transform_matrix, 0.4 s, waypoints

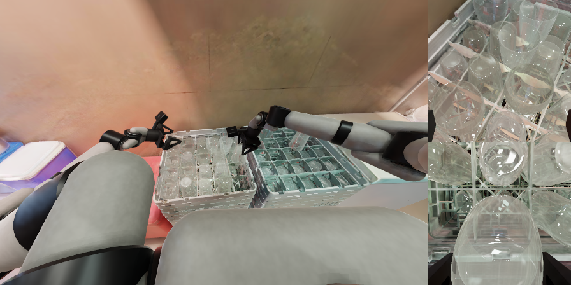R 486 -76 936, -3 29 -96, 99 10 0, 57. L 545 242 966, 47 -71 -52, -83 -56 1, 89. Base. Camera 64 61 1410, 70 -1 -71, -2 -100 0
right matrix: -0.099 0.995 -0.033 0.486 0.951 0.104 0.290 -0.076 0.292 -0.003 -0.956 0.936; gripper: 0.057
left matrix: 0.300 -0.832 0.467 0.545 -0.428 -0.555 -0.713 0.242 0.853 0.014 -0.522 0.966; gripper: 0.089
base: 0.000 0.000 0.000

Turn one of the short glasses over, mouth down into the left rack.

right matrix: -0.092 0.995 -0.040 0.484 0.959 0.100 0.265 -0.078 0.268 -0.014 -0.963 0.886; gripper: 0.016
left matrix: 0.301 -0.831 0.468 0.546 -0.431 -0.557 -0.710 0.243 0.851 0.012 -0.525 0.965; gripper: 0.090
